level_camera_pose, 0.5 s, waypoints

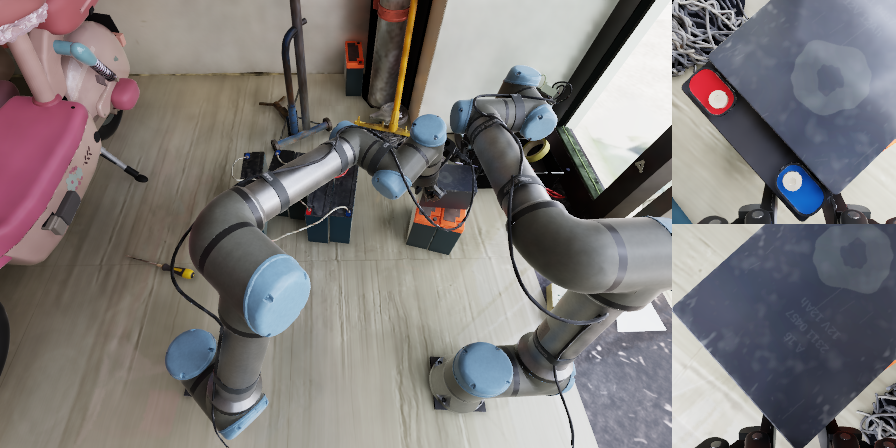R 415 818 719, -15 98 -14, -66 1 75, 30. L 262 819 640, 21 96 19, 66 0 -75, 32. Camera 1075, 1 84 55, 100 -1 0
R604705430485598486434501575030 L565705410521596519566500425032

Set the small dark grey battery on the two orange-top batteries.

R604705429484598486434500575022 L568704410523595520566500425022
